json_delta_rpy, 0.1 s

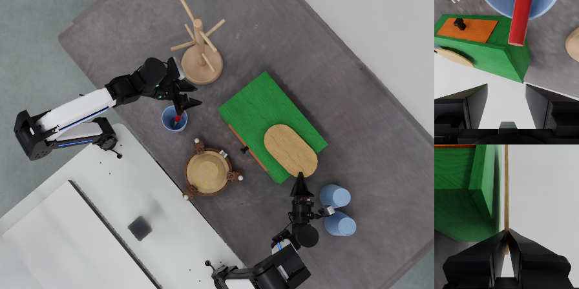R 394 -213 117, 68 74 -1, 2 0 100, 5. L 307 179 180, 61 -54 -59, 35 84 -41, 51. Camera 176 -70 1286, 7 9 -99, 75 -66 0

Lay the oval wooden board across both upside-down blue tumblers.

{"right": {"position": {"x": -4.9, "y": -5.6, "z": 3.9}, "rotation": {"roll": 0.0, "pitch": 0.2, "yaw": -0.9}, "grip": 0.00}, "left": {"grip": 0.57}}
